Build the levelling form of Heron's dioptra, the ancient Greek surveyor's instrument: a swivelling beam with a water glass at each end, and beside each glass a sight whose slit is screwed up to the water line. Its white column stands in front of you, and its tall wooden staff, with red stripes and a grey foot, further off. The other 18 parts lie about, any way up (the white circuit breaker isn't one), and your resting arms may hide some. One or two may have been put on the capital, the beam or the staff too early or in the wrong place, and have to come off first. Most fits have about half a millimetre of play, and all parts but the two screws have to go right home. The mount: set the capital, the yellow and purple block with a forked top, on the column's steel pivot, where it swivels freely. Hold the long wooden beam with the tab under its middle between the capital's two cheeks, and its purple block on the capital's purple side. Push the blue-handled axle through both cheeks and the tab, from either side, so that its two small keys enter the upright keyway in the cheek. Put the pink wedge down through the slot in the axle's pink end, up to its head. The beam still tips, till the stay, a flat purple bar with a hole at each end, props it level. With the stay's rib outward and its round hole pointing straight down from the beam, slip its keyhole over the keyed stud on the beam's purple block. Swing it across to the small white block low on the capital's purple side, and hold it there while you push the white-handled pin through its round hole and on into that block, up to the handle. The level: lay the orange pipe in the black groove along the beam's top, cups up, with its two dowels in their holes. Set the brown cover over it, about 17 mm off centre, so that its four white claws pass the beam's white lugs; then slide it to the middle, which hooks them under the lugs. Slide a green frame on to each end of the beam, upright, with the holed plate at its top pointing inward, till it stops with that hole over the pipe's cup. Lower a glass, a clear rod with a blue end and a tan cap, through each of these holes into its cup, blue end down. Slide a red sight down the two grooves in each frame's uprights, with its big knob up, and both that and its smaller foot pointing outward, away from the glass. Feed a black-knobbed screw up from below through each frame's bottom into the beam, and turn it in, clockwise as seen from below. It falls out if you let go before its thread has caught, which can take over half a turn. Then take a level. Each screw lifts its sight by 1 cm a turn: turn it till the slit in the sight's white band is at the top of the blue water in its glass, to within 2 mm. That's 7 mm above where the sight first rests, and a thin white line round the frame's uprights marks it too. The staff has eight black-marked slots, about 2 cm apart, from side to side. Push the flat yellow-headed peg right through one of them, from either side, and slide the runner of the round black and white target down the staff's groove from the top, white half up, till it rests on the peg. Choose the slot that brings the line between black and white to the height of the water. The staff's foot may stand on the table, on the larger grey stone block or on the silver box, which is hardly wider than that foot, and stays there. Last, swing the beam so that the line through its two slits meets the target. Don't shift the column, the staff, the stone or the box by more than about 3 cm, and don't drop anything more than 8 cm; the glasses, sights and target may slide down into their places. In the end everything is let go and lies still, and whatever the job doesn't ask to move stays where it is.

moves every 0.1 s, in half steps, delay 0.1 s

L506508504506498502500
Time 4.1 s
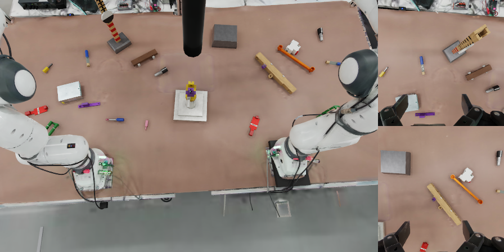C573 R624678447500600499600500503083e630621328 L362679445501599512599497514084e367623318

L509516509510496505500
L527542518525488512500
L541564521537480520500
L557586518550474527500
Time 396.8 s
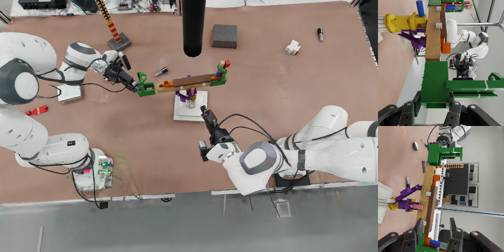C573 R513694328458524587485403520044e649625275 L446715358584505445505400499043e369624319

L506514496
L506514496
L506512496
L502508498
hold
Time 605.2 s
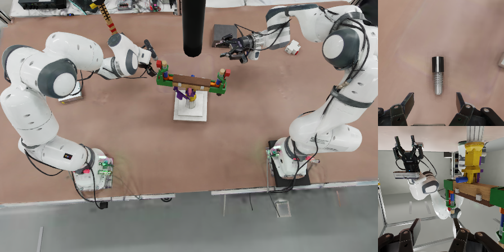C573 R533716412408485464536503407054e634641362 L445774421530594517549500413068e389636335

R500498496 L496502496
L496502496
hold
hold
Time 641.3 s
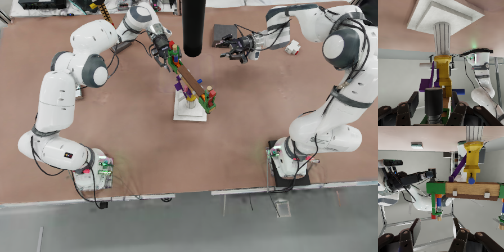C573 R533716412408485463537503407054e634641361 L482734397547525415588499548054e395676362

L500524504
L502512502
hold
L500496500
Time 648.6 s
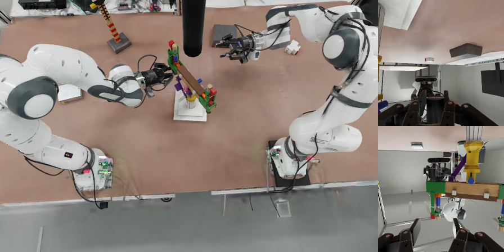C573 R533716412408485463537503407054e634641361 L482737401584526547451500587028e385625317

L504496500
L504498500
L504498500
L504498500
L504498500
L504498500
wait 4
L502498500500500500526
L502498500500500500526
L502498500500500500526
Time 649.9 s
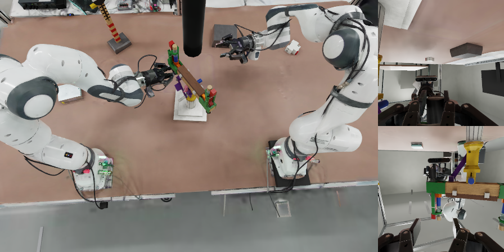C573 R533716412408485463537503407054e634641361 L482737400584526547451500587032e385625317

L502498502500500500519
L498500506500500500507
L493500508
L493500508
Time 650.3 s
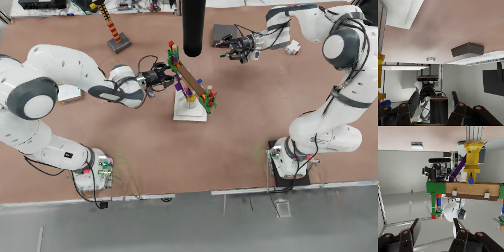C573 R533716412408485463537503407054e634641361 L483737400585526546452500588054e385625317

L493500508
L493500508
L495500508
L496498506
L500500504
L500500500500504500500
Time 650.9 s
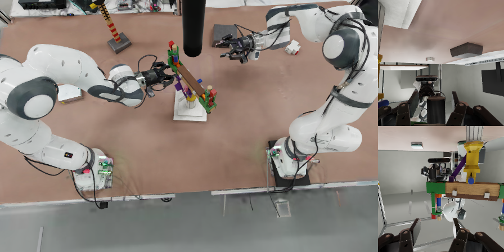C573 R533716412408485463537503407054e634641361 L482737401584526547451500587054e385625317

L502502498500508500500
L502502496500520500500
L500502496498530500500
L500502498496544498500
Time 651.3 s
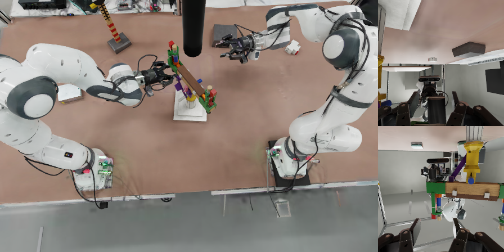C573 R533716412408485463537503407054e634641361 L482737400587526542457498590054e384625318

L502504500494556498500
L506510500494564498500
L508516503494570498500
L512522503492574497500
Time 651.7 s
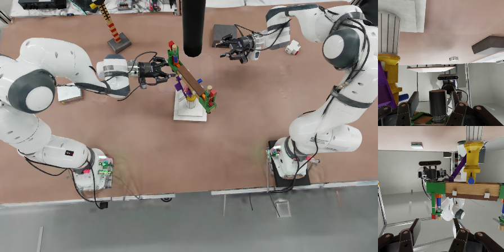C573 R533716412408485463537503407054e634641361 L481734398595528514486497599054e382626322

L516524503492574495500
L516524505492574495500
L518526505492576497500
L516524505492578497500
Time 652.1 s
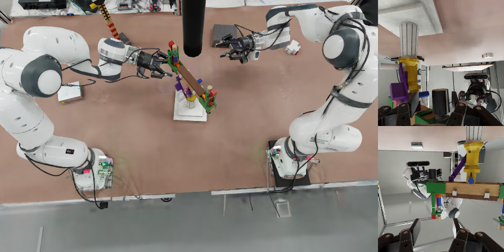C573 R533716412408485463537503407054e634641361 L480734397593528476525497597054e381633334

L514524507492578497500
L513524509492578499500
L511526509492578499500
L513528509492574501500
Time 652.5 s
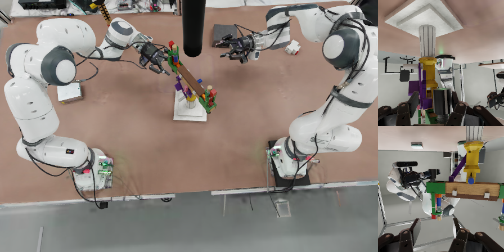C573 R533716412408485463537503407054e634641361 L479734396576528441562498579054e383647348

L516530507492568501500
L516532507494552502500
L516530507494538502500
L512526507496524502500
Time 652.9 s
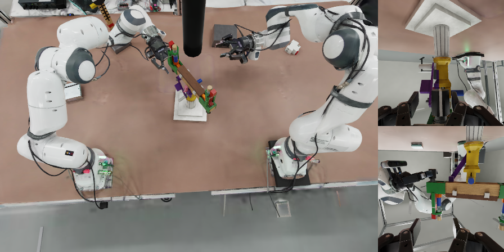C573 R533716412408485463537503407054e634641361 L480734396554527420583499556054e389664359

L506522504496514502500
L502518502496508502500
L500514496496506502500
L500514494496506502500
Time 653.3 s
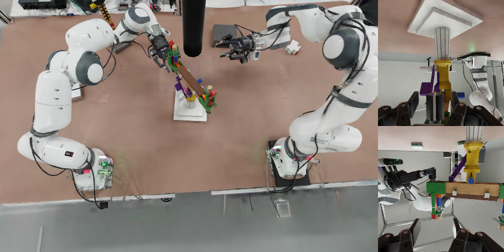C573 R533716412408485463537503407054e634641361 L481736398549527417586499551054e392673361

L501514492496504502500
L503514492
L504512494
L502506496
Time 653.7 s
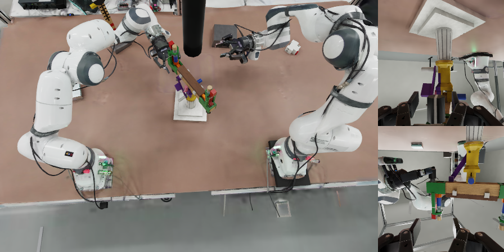C573 R533716412408485463537503407054e634641361 L481737397547526416587500549054e392675362

hold
hold
hold
hold
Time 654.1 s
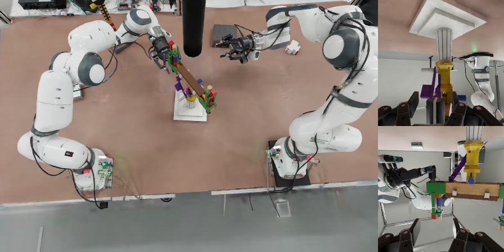C573 R533716412408485463537503407054e634641361 L481738397547525416587500549054e392676362

hold
hold
hold
L500498498500500500460
L500498498500500500460
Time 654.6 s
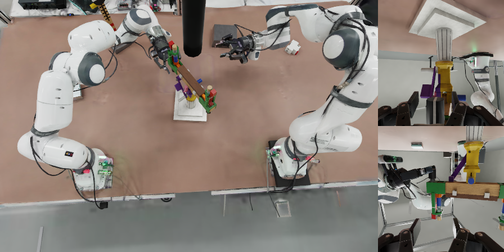C573 R533716412408485463537503407054e634641361 L481737397547526416587500549054e392676362

L500498498500500500460
L500500498500500500462
L498500498500500500472
L498500498500500500472
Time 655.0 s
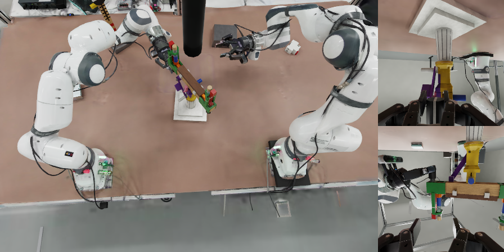C573 R533716412408485463537503407054e634641361 L481737397547526416587500549028e392675362

L498500498500500500473
L498500498
L498500498
L498500498
L498500498
L498498498
L498498498500496500490
L500498498502488500490
L500498500502478500490
L502496500502464500490
L504494500500452496490
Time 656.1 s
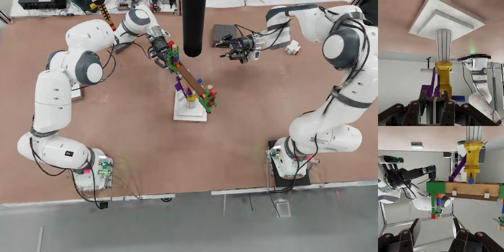C573 R533716412408485463537503407054e634641361 L481738397551527418585502553028e391671361

L502494498500442496490
L498494496500434496490
L496494496500432498490
L494494496502430498490
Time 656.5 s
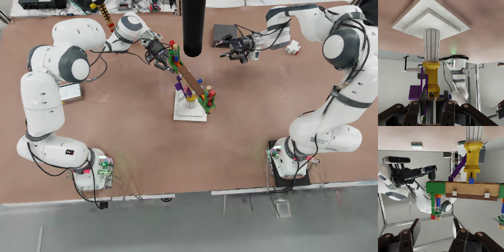C573 R533716412408485463537503407054e634641361 L483738398570526434568501573028e385656355

L494494498502430498490
L494494498504430498490
L496494500502430500490
L496496500502432500490
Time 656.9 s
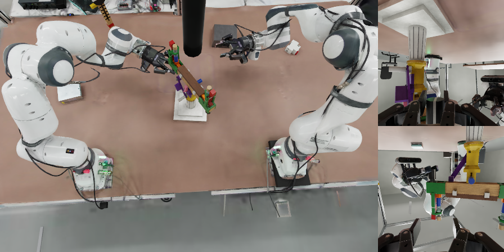C573 R533716412408485463537503407054e634641361 L483737399589525462539501592028e381642344

L496496502502432500490
L496496502504434500490
L494496502504434502490
L494496502502434502490
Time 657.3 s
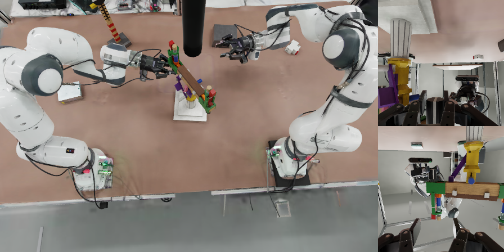C573 R533716412408485463537503407054e634641361 L483737400597525495505501600028e381632333

L496494500502436502490
L496494502502436502490
L498494502502442502490
L502494502502448502490
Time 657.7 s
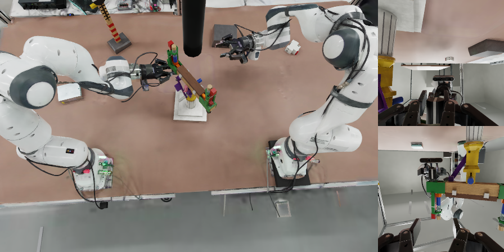C573 R533716412408485463537503407054e634641361 L482737400593526528471501596028e382627323

L504494502500460502490
L506494502500472500490
L506494502500484500490
L508494503500490500490
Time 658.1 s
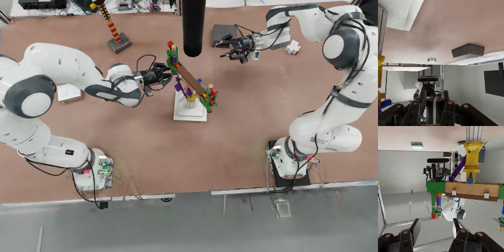C573 R533716412408485463537503407054e634641361 L481737400585526545453500588028e383625318

L510494503500494500490
L512492503
L512492503
L512492503
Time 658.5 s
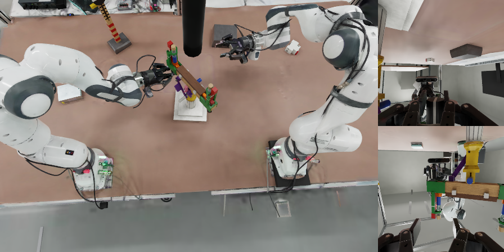C573 R533716412408485463537503407054e634641361 L481737400584527547451500587028e383624317

L510492503
L510494503
L510494503
L508494503
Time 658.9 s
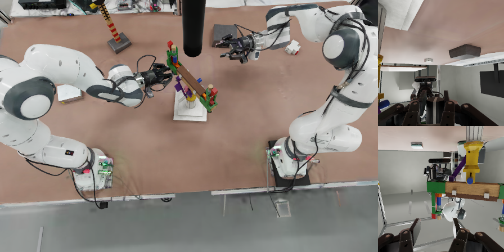C573 R533716412408485463537503407054e634641361 L481737400583527548450500587028e383624317

L508496503
L508496503
L506496502
L504498502
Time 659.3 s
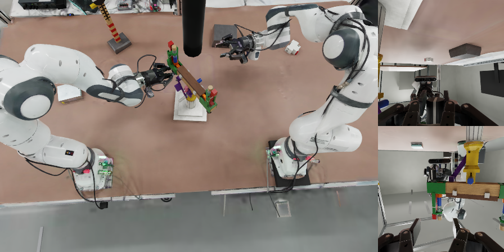C573 R533716412408485463537503407054e634641361 L481737400583527548450500587028e384624317

hold
hold
hold
L502502500500500498527
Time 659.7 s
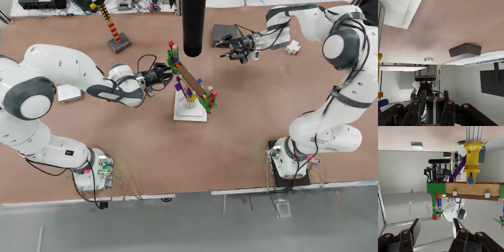C573 R533716412408485463537503407054e634641361 L482736400584526548450500587028e384624317

L502502500500500498527
L502502500500500498527
L500502502500500498519
L491502511500498498507
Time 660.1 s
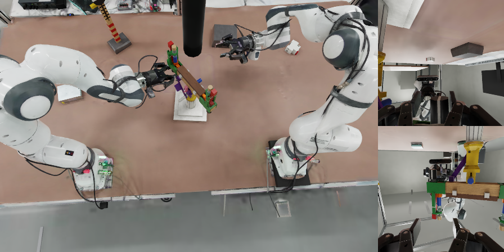C573 R533716412408485463537503407054e634641361 L483736399584526547451500587051e384624317

L487502515
L487502515
L489502513
L493502510
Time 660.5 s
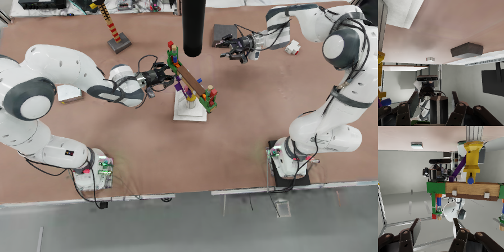C573 R533716412408485463537503407054e634641361 L483736400584526548451500587054e384624317

L496504504
hold
hold
L500500498500504502500
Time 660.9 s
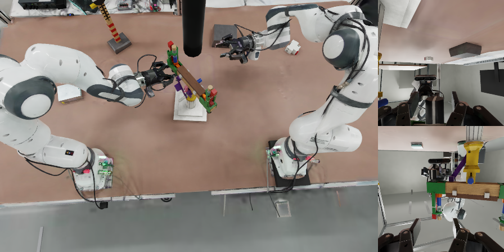C573 R533716412408485463537503407054e634641361 L482736401584526548450501587054e384625317

L500500498502506502500
L500500496502520502500
L500500494502532500500
L498500498498546500500
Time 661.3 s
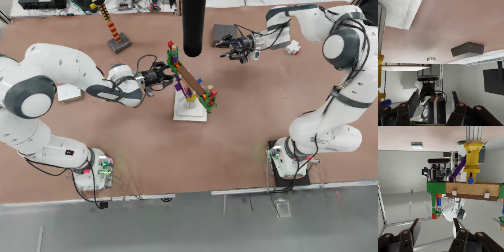C573 R533716412408485463537503407054e634641361 L482737400586526544455499589054e383625318

L500502500496554500500
L502502502494564500500
L506504504494570500500
L506506504494572500500
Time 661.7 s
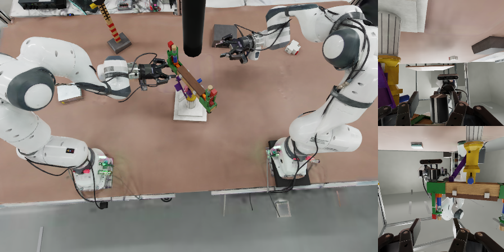C573 R533716412408485463537503407054e634641361 L481736398595526515485498599054e380627323

L507508508496574500500
L509510509496574500500
L511510511496574502500
L513510513496574502500
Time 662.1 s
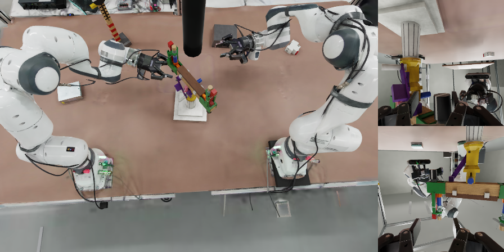C573 R533716412408485463537503407054e634641361 L480735396594526476525498597054e378634336

L513508515498576502500
L511508515498576502500
L513510515498578504500
L515514517500572506500
